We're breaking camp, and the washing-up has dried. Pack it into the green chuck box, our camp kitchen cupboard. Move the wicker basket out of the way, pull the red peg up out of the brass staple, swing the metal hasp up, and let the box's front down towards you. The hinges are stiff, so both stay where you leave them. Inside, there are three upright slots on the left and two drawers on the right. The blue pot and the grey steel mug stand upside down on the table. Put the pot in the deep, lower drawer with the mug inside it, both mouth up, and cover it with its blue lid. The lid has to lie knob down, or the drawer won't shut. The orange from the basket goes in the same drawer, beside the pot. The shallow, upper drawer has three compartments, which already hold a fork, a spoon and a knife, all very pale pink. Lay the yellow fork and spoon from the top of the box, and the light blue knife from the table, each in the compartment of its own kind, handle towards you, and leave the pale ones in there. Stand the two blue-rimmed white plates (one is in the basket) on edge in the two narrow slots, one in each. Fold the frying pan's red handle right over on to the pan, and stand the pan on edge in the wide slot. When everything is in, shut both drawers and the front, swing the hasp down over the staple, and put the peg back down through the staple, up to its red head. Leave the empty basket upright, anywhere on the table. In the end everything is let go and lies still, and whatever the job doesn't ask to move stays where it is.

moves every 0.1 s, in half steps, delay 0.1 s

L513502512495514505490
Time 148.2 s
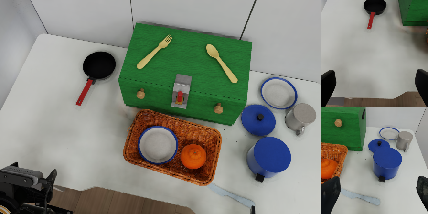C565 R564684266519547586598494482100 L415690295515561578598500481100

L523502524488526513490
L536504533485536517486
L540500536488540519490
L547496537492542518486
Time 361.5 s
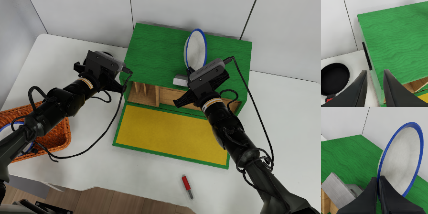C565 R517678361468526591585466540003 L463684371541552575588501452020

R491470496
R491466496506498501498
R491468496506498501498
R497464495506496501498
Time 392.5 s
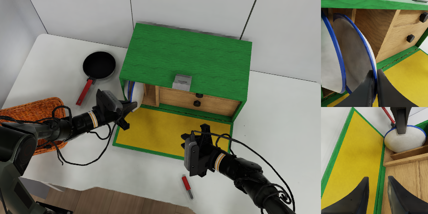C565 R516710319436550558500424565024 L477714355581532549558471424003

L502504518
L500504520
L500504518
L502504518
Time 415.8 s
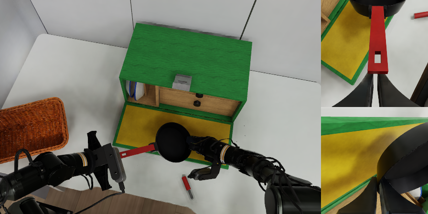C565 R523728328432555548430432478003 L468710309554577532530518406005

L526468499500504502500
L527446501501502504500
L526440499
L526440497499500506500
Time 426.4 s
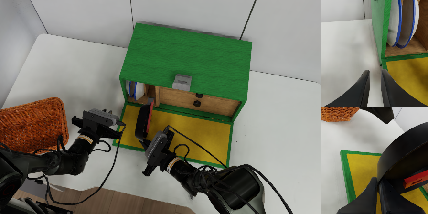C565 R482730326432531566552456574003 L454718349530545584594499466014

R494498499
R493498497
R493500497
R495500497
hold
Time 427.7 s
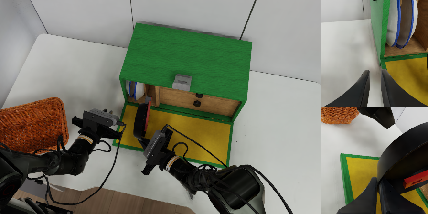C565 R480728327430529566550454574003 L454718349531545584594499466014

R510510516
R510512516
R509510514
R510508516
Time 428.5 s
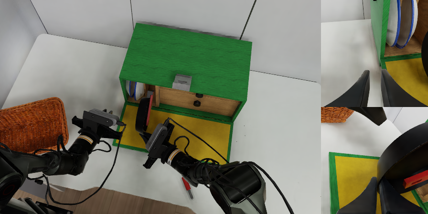C565 R482729332430529565550455574003 L454718349531545584594499466014

R508506517
R510506516
R510506518
R510506516
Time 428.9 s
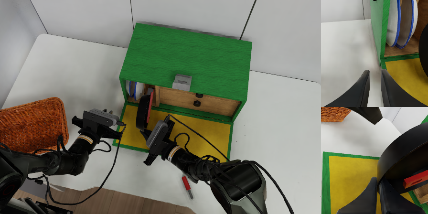C565 R482729334430529565550455574003 L454718349531545584594499466014

R510506516
R510506516
R510506516
R510506518
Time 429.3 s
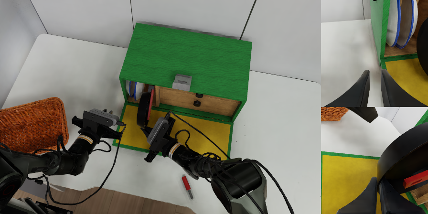C565 R483729337430530565550455574003 L454718349531545584594499466014

R510506518
R510506516
R510504516
R510504518
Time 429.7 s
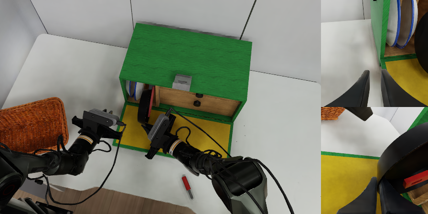C565 R483729340430530565550455574003 L454718349531545584594499466014

R510504518
R512506518
R510506518
R510506516
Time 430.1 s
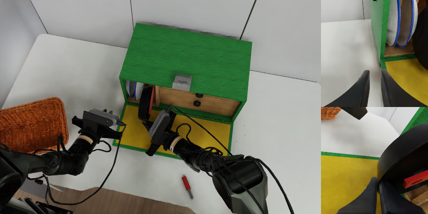C565 R484729343430530565550455574003 L454718349531545584594499466014

R510506518
R512504518
R512504518
R512504518
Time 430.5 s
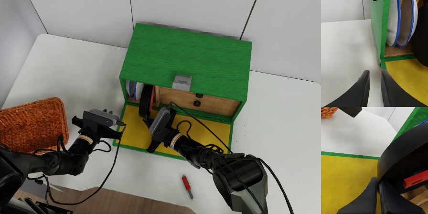C565 R484729345430530565550455574003 L454718349531545584594499466014

R510504518
R510504518
R512504518
R512504518
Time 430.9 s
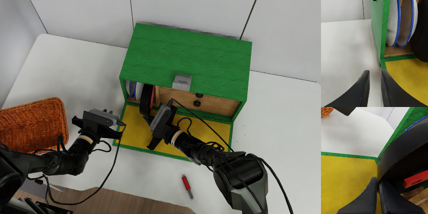C565 R484729347430530565550455574003 L454718349531545584594499466014

R512504518
R512506520
R512504520
R512504518
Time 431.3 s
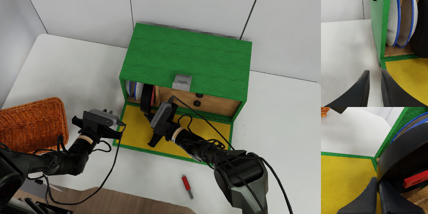C565 R485729350430530565550455574003 L454718349531545584594499466014

R512504518
R512506520
R512506518
R512504516
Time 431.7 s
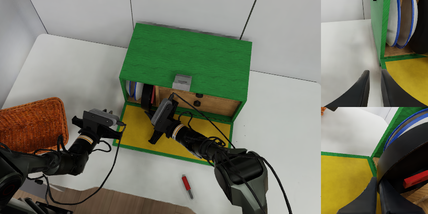C565 R485729352430530565550455574003 L454718349531545584594499466014

R509504514
R508502511
R509504506
R509504504
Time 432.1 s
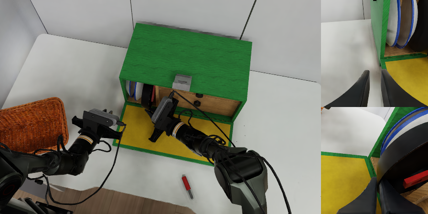C565 R486729354430530565550455574003 L454718349531545584594499466014

R509502504
R509504504
R509502504
R505500503
hold
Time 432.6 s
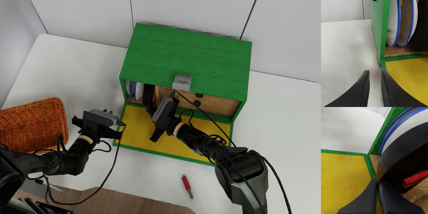C565 R487730354431531565550456574003 L454718349531545584594499466014

hold
hold
R500498500502500500514
R500498500502500500513
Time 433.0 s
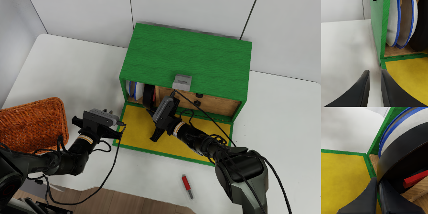C565 R487730354431531565550456574004 L454718349531545584594499466014

R500500500502500500509
R502504498
R522500479498500498500
R545494462496502499500
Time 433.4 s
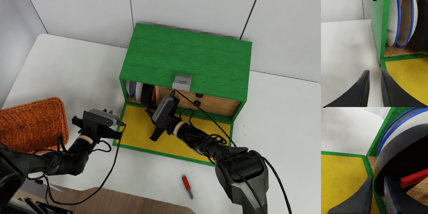C565 R487729355430530565550455574015 L454718349531545584594499466014

R567498449489510498500
R577506447483514495500
R557512459485512495500
R552518467481516496500 L526508509502494500500
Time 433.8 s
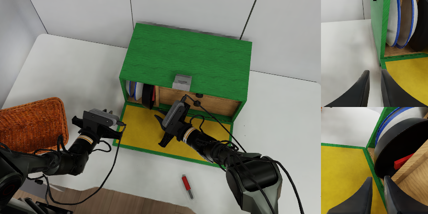C565 R496726348433533567553457573015 L454718349531545584594499466014

R556524466476520495500 L553516518504488497500
R563528460470524494500 L571522526505482497500
R565526452466530493500 L571528526506480501500
R561524442461532492500 L570530524506480501500
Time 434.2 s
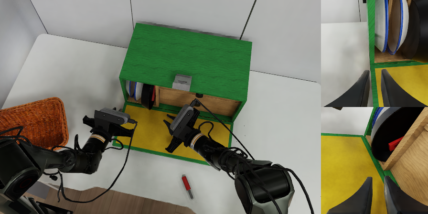C565 R504726343440540569558463572015 L463720352528543586596497471014

R544518436457532489510 L550524526505484503500
R523512434454532487510 L531516530503488504500
R511514424452528486505 L513506532501494504500
R509518418450526484500 L509502533
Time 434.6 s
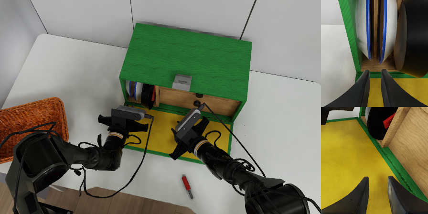C565 R510725335455556569568472567024 L472722356521540589598498478014

R522532410448524484500 L505502532
R533542403448524486500 L502504530495500505500
R529538426463518489500 L504508520495502505500
R531540424463516489500 L506506517495502505500
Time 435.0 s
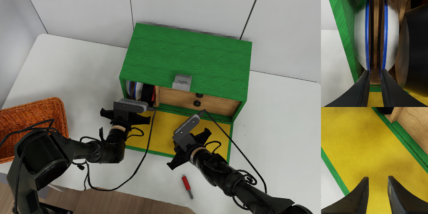C565 R512725323468574559575482564024 L473720362519539590598498480014

R534538417463518489500 L506502519
R531534426467516491500 L506504517
R531534424463518489508 L504502520
R528532420458518486508 L505500523
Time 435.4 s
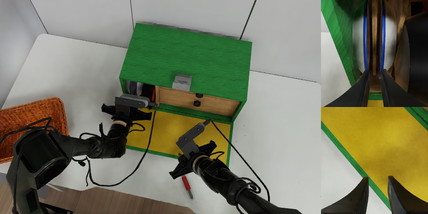C565 R516728314475583549581490558026 L474719365520539590598498480014

R518530423452520486505 L506498527
R510524432452522484500 L506496529
R500516451454524483500 L504504518
R498518460451524482500 L502510508
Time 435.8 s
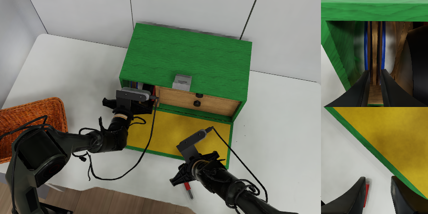C565 R518730305485593532586496552032 L475717369520539590598498479014

R498524462449522480500 L497518476
R500524459449520480500 L495524448
R499522457448518478500 L495528426
R499520455448518478500 L491522418
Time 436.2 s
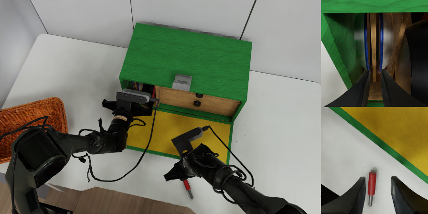C565 R516731302496599511591499542032 L475718366520540589598500478014

R500516463462512484500 L494518424500498500494
R504514469475506489500 L497518427500498498494
R505510474484502493500 L512518440
R504510479489502494500 L526520450
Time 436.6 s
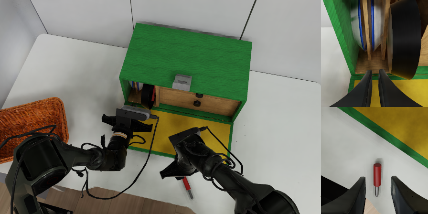C565 R515732300502600497593499537032 L475721354521540589597499477007

R504510481491502496500 L540524465
R504510481491500496500 L548528476
R503508483493500495500 L542520497498498502492
R503506487493500497500 L533516511499498504492
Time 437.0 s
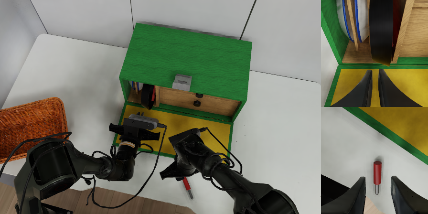C565 R516732299503600494593499537032 L482723349521540589598498478004

R503504493 L519508525
R502502498 L510508529
L504504530
L502502530
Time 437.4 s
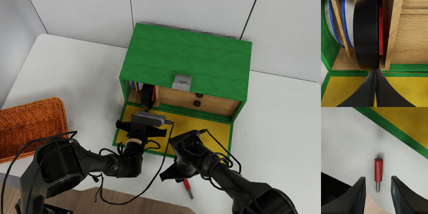C565 R516733298504600492593499537032 L486722352520539590598498479000

L506500527
L506498527
L508494527
L508492527
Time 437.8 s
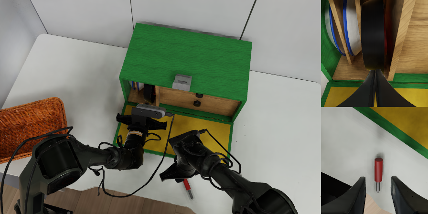C565 R516733298504600492593499537032 L486721357519539590598498480000

L506496517
L505496515
L505494515
L508492517
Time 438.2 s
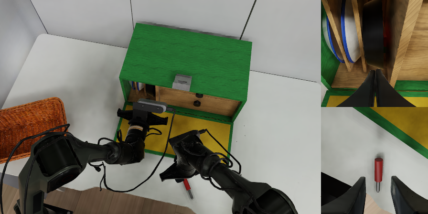C565 R516733298504600492593499537032 L487720361519540590598499480000

L504496511
L502496510
L502496512
L505494513
